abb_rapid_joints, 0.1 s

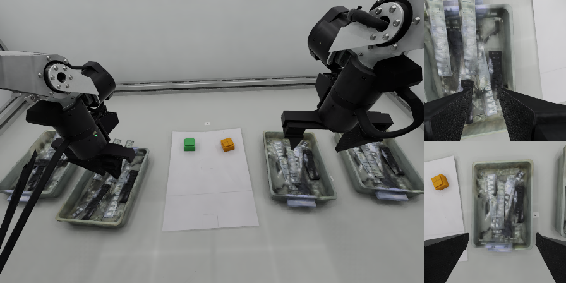R joints 15 90 70 -61 4 22, 302 -225 148, 17 -2 -99, -11 -99 0, 87. L joints -16 102 69 -56 0 -3, 306 211 78, 1 0 -100, -22 -98 0, 37. Camera 35 -21 456, 69 0 -73, -3 -100 -3
T_ROB_R: MoveAbsJ [14.8,89.6,70.1,-60.8,3.7,21.6], vmax, fine, tool0;
T_ROB_R: g_MoveTo 87.3;
T_ROB_L: MoveAbsJ [-15.9,102.4,69.4,-56.2,-0.3,-2.7], vmax, fine, tool0;
T_ROB_L: g_MoveTo 36.8;

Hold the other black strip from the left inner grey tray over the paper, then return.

T_ROB_R: g_MoveTo 87.6;
T_ROB_L: MoveAbsJ [-12.8,98.7,64.6,-55.6,-0.2,1.3], vmax, fine, tool0;
T_ROB_L: g_MoveTo 37.6;
